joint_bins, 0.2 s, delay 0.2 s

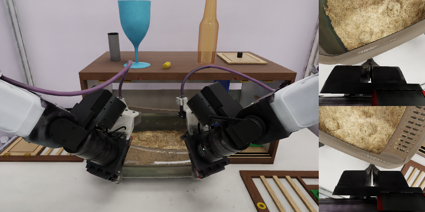R joints 46 86 44 -8 13 14, 272 -71 70, 62 30 -73, 45 -89 2, 0. L joints -41 79 37 -7 -12 -12, 264 114 63, 61 -26 -74, -41 -91 -2, 0. Camera -145 6 425, 92 2 -40, 2 -100 0

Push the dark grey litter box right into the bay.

125 129 119 153 129 124 0 131 129 119 154 128 131 0
